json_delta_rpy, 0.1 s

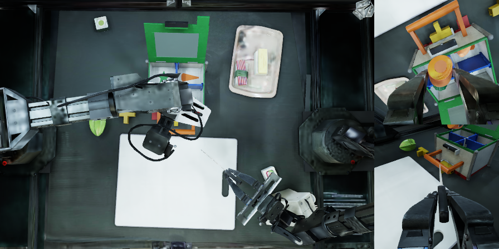R -89 -138 119, 63 75 -22, 77 -63 4, 10. L 87 -4 163, 1 -3 -100, 41 91 -2, 31. Camera -4 -6 856, 7 -2 -100, 0 -100 2

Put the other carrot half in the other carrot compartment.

{"right": {"grip": 0.00}, "left": {"position": {"x": 23.8, "y": -6.8, "z": -3.5}, "rotation": {"roll": 0.4, "pitch": 0.2, "yaw": 5.5}, "grip": 0.32}}
